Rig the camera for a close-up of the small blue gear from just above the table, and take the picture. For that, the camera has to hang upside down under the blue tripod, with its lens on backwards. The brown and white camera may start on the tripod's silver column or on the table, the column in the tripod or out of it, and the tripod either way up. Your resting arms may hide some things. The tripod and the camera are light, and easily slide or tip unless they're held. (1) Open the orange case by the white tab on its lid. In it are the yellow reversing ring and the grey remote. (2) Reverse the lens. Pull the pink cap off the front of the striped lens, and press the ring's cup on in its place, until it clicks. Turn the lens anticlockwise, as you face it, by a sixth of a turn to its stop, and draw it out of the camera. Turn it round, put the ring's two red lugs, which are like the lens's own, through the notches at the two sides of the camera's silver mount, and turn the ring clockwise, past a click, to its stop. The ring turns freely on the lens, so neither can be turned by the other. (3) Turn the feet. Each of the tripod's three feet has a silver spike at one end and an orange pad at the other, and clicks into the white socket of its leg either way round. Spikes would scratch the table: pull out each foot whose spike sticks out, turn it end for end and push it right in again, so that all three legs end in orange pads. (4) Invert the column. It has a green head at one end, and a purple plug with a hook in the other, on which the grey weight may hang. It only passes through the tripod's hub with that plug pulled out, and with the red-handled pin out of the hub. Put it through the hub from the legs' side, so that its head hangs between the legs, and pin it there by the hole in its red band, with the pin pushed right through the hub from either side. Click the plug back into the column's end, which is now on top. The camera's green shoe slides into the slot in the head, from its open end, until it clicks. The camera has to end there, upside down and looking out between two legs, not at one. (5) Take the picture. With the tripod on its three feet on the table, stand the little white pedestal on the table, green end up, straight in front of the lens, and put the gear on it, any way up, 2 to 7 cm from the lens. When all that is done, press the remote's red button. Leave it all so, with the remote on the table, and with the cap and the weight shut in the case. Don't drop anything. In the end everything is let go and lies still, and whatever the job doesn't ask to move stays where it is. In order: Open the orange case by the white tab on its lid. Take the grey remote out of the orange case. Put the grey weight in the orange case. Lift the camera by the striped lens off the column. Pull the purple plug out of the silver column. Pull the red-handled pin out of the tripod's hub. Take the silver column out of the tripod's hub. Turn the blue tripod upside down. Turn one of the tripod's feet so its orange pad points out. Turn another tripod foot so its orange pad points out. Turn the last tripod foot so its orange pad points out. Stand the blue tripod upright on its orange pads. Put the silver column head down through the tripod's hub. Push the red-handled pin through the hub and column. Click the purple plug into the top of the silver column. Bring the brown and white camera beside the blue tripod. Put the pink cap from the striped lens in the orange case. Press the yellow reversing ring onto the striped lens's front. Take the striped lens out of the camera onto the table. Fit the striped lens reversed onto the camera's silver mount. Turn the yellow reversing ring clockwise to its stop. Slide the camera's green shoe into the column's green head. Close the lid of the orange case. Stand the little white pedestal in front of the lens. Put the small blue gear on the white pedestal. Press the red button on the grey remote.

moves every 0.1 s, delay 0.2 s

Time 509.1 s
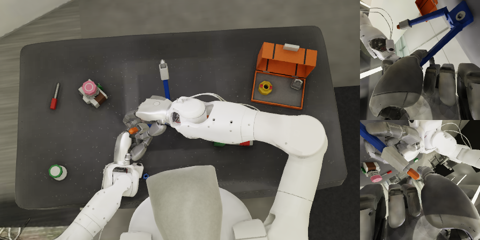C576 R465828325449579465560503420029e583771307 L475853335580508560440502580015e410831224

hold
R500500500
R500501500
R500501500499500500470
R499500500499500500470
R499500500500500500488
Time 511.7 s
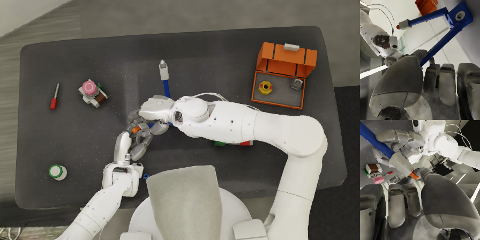C576 R467833327448577464560504420014e583773307 L475853335580509559440502580015e410831224

R502504500
R502504500
R502504500
R502504500
R502505500
R502505500
R502504500
R502504500
R502504500
R502504500
R502504500
R502504500500500498521 L500500500500500500523
R502504500500500498522 L500500500500500500523
R502504500500500499516 L500500500500500500518
hold
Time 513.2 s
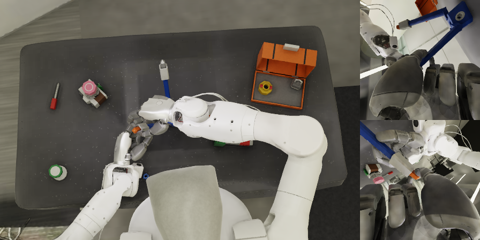C576 R468834327449578464560502420029e583773307 L475853335580509559440502580031e410831224

hold
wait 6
R503496502 L495499497
R505492504 L491498493
R506490504 L489499491
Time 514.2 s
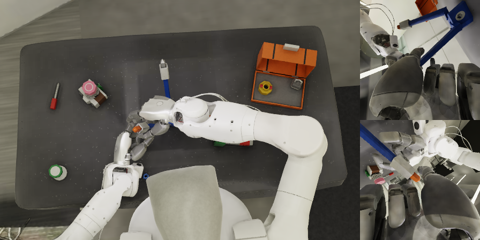C576 R468834328449578464560503420030e584773307 L474853335580508560440502580033e410830223

R505493503 L492500493
R505493503 L492500494
R505491504 L490499492
R506489504 L489499491
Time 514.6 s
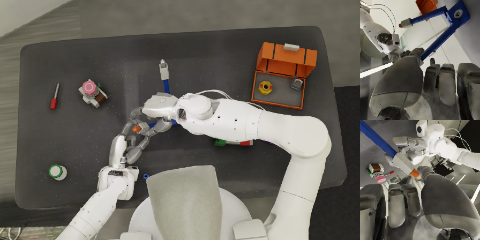C576 R470830329449578464560503420030e586771306 L470852332580508560440502580033e407827221

R505492503 L492500494
R502493502497501501500 L492502499500498500500
R500492502495501502500 L489503503500497500500
R501492502495502502500 L487504505500497501500
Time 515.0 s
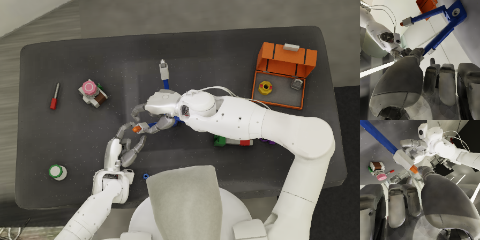C576 R472827331448577463560502420030e587770306 L466852330579508560439502579033e405825219

R501492502495502502500 L487504505500497501500
R501492502495502502500 L487503505500497500500
R500492502495502502500 L488503505500497500500
R500493502496501502500 L490503504
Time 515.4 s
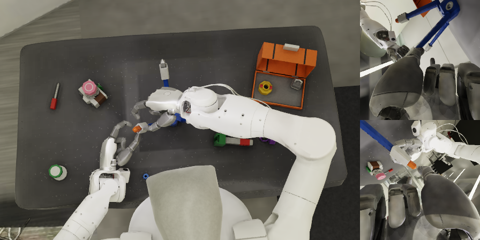C576 R472823332445573459557498418030e589770305 L460853332576509564436501576033e405825219

R501492502496501502500 L495502508499500500500
R501490502494502502500 L500500512497503500500
R501490503494503503500 L501500514496504500500
R501490503494503503500 L500500514497503500500
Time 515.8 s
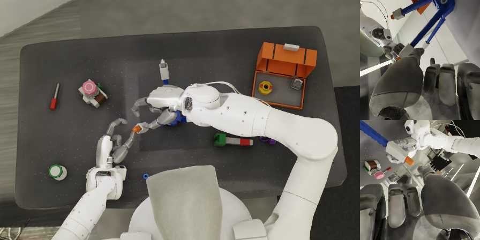C576 R472819332441568455556494417030e590771305 L458854335576510564436502577033e405825220

R501489503493502503500 L500500514497503499500
R500494502496501502500 L501500509497502499500
R500495502497501502500 L502499509497503500500
R500492502495502502500 L503500511497505500500
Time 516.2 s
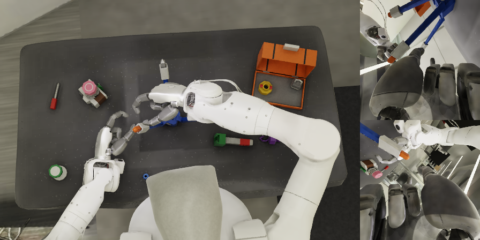C576 R473816334437561452553489416030e591771304 L458854340579513560439506579033e405825225

R501490502494502502500 L503499513497505499500
R501491502495502502500 L504499514496504499500
R501491503495502502500 L504499514496504499500
R501491502495502503500 L504499513496505499500
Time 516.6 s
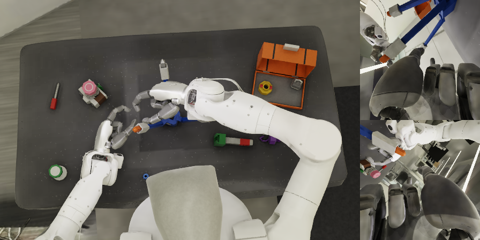C576 R473812335434556450551485416030e592772304 L459854346583515554444510582033e405826229

R501492502495502503500 L504499513496505499500
R500492502494502502500 L503498514496504499500
R500491503494502502500 L504498514496504500500
R501491503495502503500 L504499514496505500500
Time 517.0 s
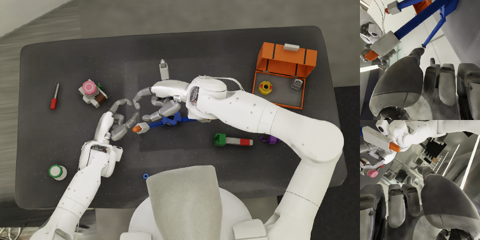C576 R473808336430549447550480416030e593772304 L461853351586517548450516585033e406826234

R501491502495502503500 L504499514496505499500
R501491502494502502500 L504499513497504499500
R501491502494502502500 L504499513497504499500
R501491502495502502500 L504499513496505499500
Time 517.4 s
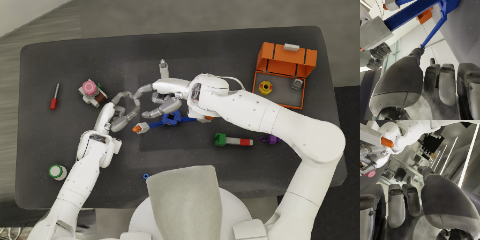C576 R473804337427542446548475416030e594773303 L462853357589519541456521587033e407826241

R500491502495502502500 L504498513496505499500
R500491502494502503500 L504498514496505499500
R501492502494502503500 L504499514496505500500
R501492502495502502500 L504498513496504500500
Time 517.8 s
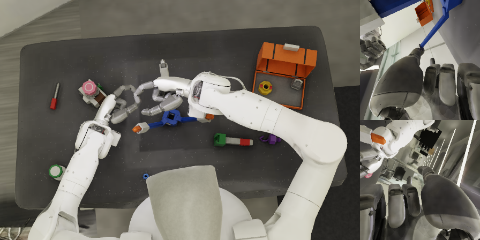C576 R474800338424534445546470417030e594773303 L464853363592520533463526589033e409826247

R500491502495502502500 L506498512496504499500
R500490502494502503500 L508498512496505498500
R501490502494502503500 L509498512496505498500
R501490503494502502500 L509498511496505499500
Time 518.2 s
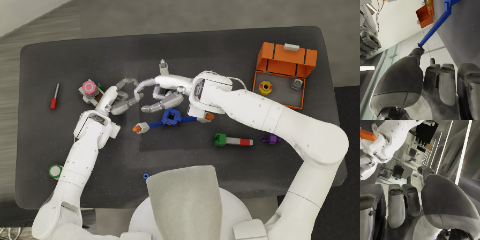C576 R474796339421527445545465418030e595773303 L466852368594520526469532590033e411825254

R501490503494502502500 L509498511495505499500
R501493501496502502500 L506498508497503499500
R500495501496501502500 L509498504497502498500
R500495502495501502500 L513498502496503498500
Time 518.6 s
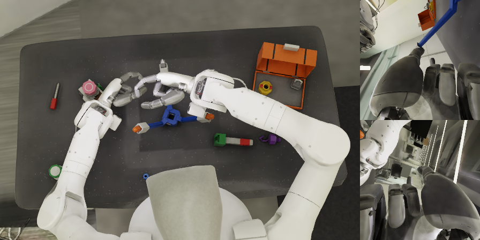C576 R474793340418520446544460419030e596774302 L469851372596520519474537589033e415825260

R500494502495502502500 L515497502496503498500
R501494501495502502500 L514497501496503497500
R501494501495502502500 L514498501496503497500
R500494502495502503500 L514498502496503498500
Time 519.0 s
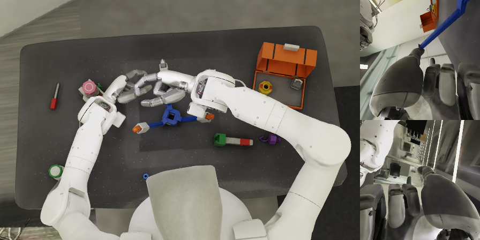C576 R474790341416513447543456421030e596774302 L474850373597517514479543588033e417825263

R500495502496501502500 L513498501497503498500
R501496504492503504500 L507499500
R501495506486505507500 L502500500e498496502
R502498506484506509500 Le497496501
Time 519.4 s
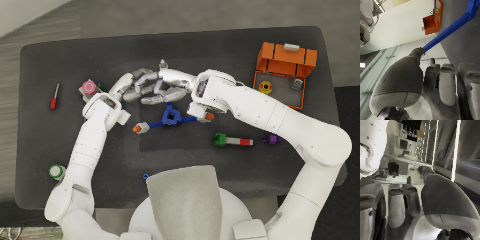C576 R475788342414505449543451424030e597776302 L479849374598515510484547587033e419824265

R502501506485506509500
R502503506485506508500
R501502506484506508500
R501502506484505509500
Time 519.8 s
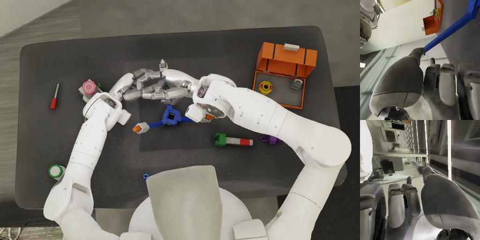C576 R475788345411482459543440433031e598781301 L479849374598515510484547587033e419824266

R502502506485505509500
R502502506485506508500
R501502506485506508500
R501502505485506509500
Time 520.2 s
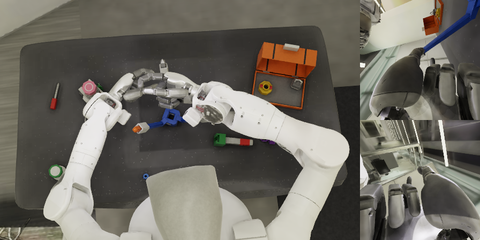C576 R476788348411463473546431444031e599786300 L479849374598515510484547587033e419824266

R501502505484506509500
R501502506484505509500
R501502506485505508500
R501502505485506508500
